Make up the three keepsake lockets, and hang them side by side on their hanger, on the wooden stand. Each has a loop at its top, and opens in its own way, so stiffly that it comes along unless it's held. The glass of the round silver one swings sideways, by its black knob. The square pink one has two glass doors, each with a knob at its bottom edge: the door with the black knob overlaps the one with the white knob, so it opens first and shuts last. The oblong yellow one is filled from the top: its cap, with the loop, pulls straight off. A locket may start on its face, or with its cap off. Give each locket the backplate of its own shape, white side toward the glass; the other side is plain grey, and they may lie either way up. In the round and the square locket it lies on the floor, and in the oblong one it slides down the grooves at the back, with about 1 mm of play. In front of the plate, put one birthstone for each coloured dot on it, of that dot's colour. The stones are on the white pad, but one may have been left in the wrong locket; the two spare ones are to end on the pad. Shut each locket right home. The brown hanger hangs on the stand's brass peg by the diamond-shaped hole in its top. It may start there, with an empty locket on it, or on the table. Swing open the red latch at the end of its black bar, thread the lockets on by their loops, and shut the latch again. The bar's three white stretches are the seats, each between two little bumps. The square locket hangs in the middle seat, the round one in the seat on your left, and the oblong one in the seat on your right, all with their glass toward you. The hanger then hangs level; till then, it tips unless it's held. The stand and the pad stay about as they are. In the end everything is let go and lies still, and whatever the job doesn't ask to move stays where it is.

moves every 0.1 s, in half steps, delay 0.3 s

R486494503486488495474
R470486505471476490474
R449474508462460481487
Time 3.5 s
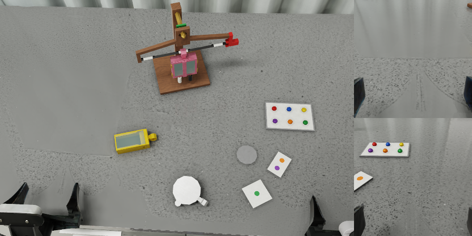C562 R570670290505537593600503493100 L427667303498532595600505501100

R435442518470450476500
R422426529476442474500
R414430531478438472500
R404438532481436469500
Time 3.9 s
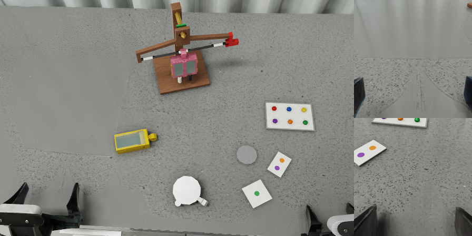C562 R565675287497556583600500504075 L427667303498532595600505501100

R398442533483436469500
R389446536485438467500
R379448538487440467500
R365452538491438463500
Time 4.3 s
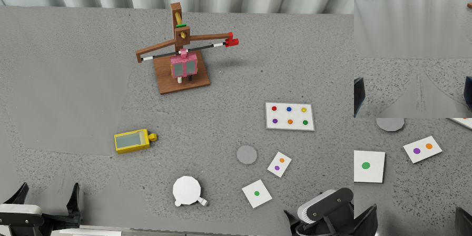C562 R551670287479577561589490544075 L427667303498532595600505501100

R355456538493438462500
R347462539499442460500
R345470537503446460500
R353474537509452461500
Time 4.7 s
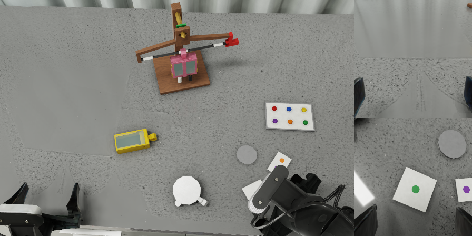C562 R534667290479589540565482574075 L427667303498532595600505501100

R361478536511458461500
R394480531511466467500
R422480527514474471500
R460470521513484485500
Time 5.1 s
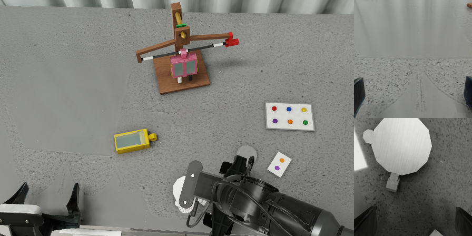C562 R510669294493595529535475590075 L427667303498532595600505501100

R482458520514492495500
R494450519512496503500
R495446516512498505500
R495448516513498507500
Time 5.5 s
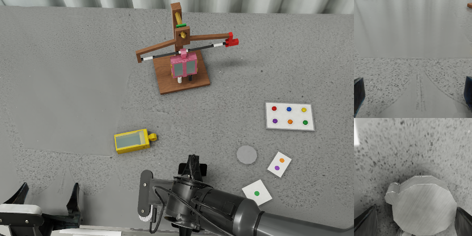C562 R498673296505596529517471594075 L427667303498532595600505501100

R495448516513498507500
R497454514511498507500
R499466508506498505500
R500480504
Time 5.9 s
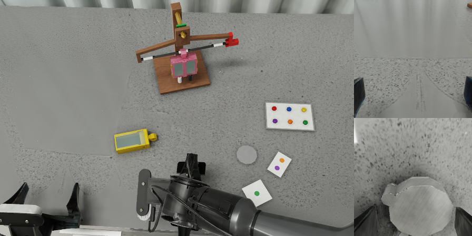C562 R498672297506595530516469594075 L427667303498532595600505501100

R500492502
hold
hold
hold
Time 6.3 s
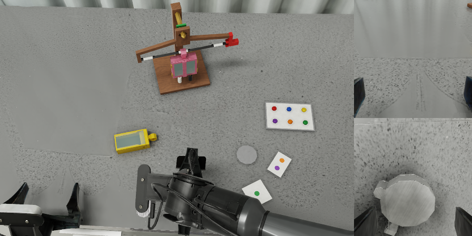C562 R498667298503594534516466593075 L427667303498532595600505501100

R500514500498500494500
R502528500495500488500
R504542500491500485500
R506552499488500481500
R506540499491500485500
R506526499493502491500
R506516498496504496500
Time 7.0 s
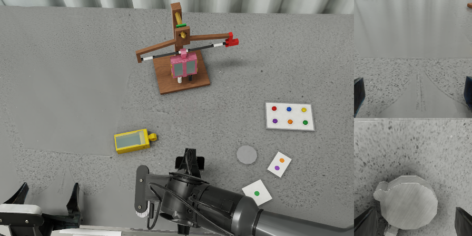C562 R498670298507594532514467593075 L427667303498532595600505501100

R506512498496504496500
R506512498496504496500
R506512498496504496500
R504510498
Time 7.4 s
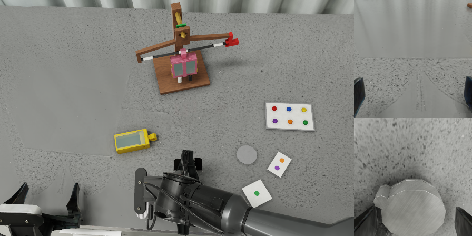C562 R498672298511595531511468594075 L427667303498532595600505501100

R502508498
R502504498
hold
hold
hold
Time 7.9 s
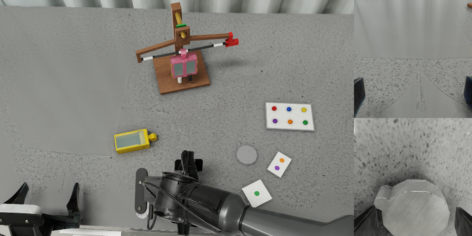C562 R498673298512595529512469594075 L427667303498532595600505501100

R500500500500500500460
R500500500500500500460
R500500500500500500460
R500500500500500500460
R500500500500500500460
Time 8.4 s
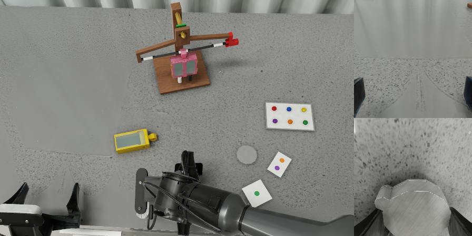C562 R499674298512595529512470594059 L427667303498532595600505501100

R500500500500500500460
hold
hold
hold
